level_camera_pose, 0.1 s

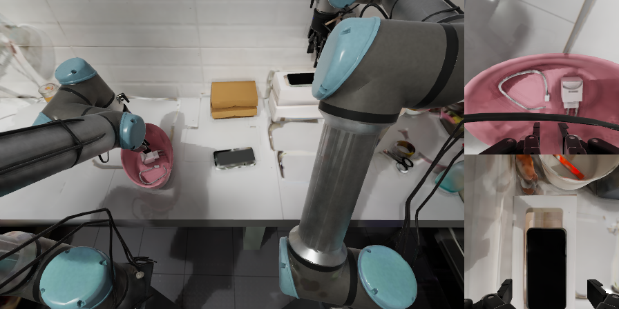R 289 506 813, 0 100 -1, 6 -1 -100, 88. L -279 628 512, 24 97 9, -36 1 93, 24. Camera 755, 0 79 61, 100 0 0
R572627453500600499506499400088 L430657378524597509464501593024

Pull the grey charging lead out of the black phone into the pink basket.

R572626453500600500506500400088 L430657378525597509464500593024
